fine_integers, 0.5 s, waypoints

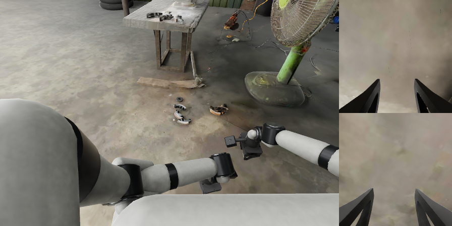R 465 -289 90, 0 0 -100, 100 -4 0, 52. L 324 -87 71, 0 0 -100, -98 -20 0, 42. Base. Camera 64 61 775, 69 -1 -72, -1 -100 0
46539,-28896,9032,22667,21672,18,5171,32425,-8656,7107,24339,-19820,17,4217,0,0,0

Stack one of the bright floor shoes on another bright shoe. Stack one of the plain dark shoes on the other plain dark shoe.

46527,-28896,9011,22674,21662,43,5320,32418,-8642,7100,24348,-19777,34,4328,2474,520,-109
